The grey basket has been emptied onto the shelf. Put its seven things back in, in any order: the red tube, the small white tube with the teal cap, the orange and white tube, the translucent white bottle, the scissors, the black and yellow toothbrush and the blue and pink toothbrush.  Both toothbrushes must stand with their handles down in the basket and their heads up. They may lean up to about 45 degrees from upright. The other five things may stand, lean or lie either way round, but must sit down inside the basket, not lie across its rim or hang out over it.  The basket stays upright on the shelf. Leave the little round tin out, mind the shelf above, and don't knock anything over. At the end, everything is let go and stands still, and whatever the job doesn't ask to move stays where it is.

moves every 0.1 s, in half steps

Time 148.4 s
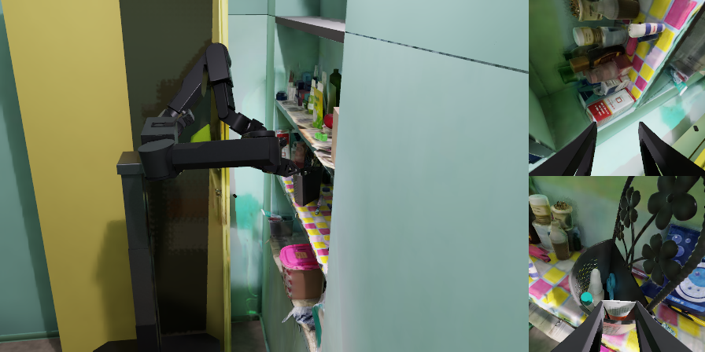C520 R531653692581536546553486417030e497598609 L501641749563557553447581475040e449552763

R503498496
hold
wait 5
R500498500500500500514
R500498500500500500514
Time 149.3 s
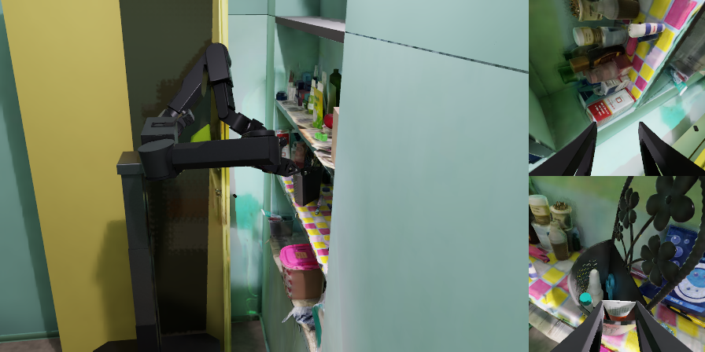C520 R531653691582536546553485417035e497597609 L501641749563557553447581475040e449552763

R500500500500500500513
hold
hold
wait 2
R487498494
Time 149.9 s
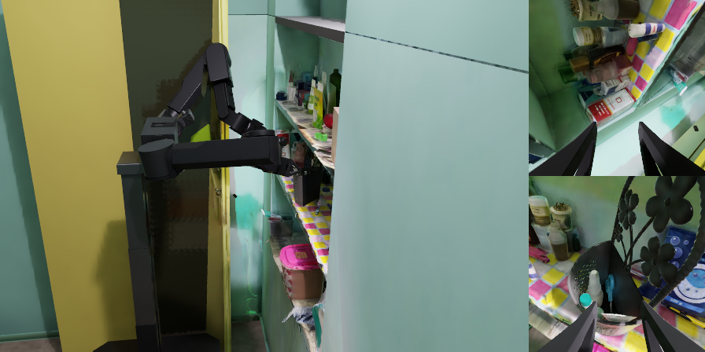C520 R531652691582535545553485416042e497597609 L501641749563557553447581475040e449552763

R473496488
R456494482499492504500
R449490477499486504500
R477500462496478501500
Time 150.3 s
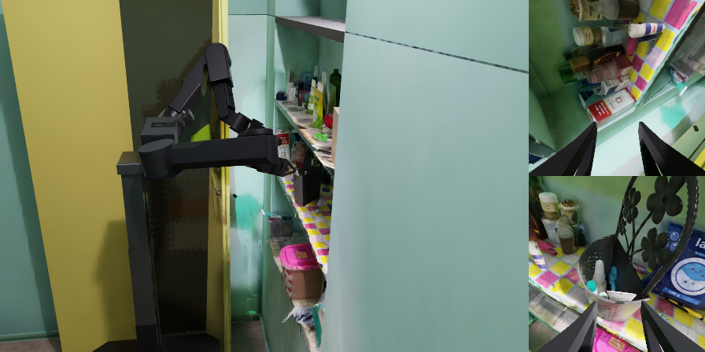C520 R524651689577537552560485421042e495595605 L501641749563557553447581475040e449552763

R495522463492468501500
R526544443488474502500
R542552445489476505500
R562554446491482505500
